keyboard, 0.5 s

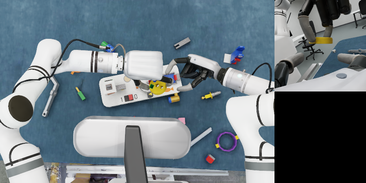R 114 861 168, -89 -7 -45, -44 37 82, 59, tips -3 84 136, -15 134 153, -14 79 81, -30 80 71, -46 83 61. L 58 839 148, 38 79 -48, 92 -39 8, 53, tips 2 83 133, 19 130 150, 18 80 82, 34 81 71, 54 79 71. Camera 1120, 0 99 15, 100 0 0

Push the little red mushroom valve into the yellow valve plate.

R> a7 f19 s28 i9 q6 l4 z7 L> a50 r25 s14 q4 l2 x47
